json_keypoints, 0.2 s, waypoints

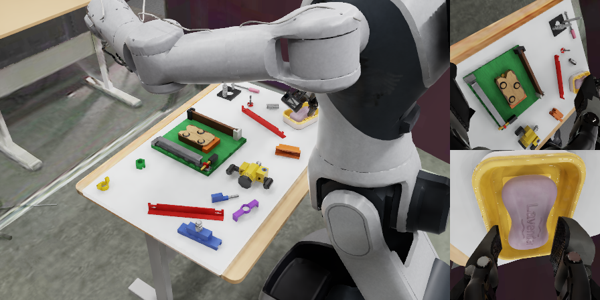R 240 -334 45, 15 -7 -99, 94 -31 16, 53. L 613 41 313, 27 -64 -72, -42 -75 51, 108. Camera -219 846 883, 43 -64 -64, -83 -56 0
{"right": {"points": [222.3, -325.6, 163.4, 205.7, -322.5, 39.1, 274.4, -344.9, 51.0]}, "left": {"points": [580.5, 117.5, 398.9, 585.4, -7.4, 345.2, 639.7, 88.6, 279.9]}}

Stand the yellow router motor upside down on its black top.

{"right": {"points": [221.0, -311.8, 183.0, 185.0, -292.4, 56.3, 294.0, -325.3, 72.6]}, "left": {"points": [580.6, 117.6, 399.0, 585.2, -7.7, 345.5, 639.9, 89.0, 279.7]}}
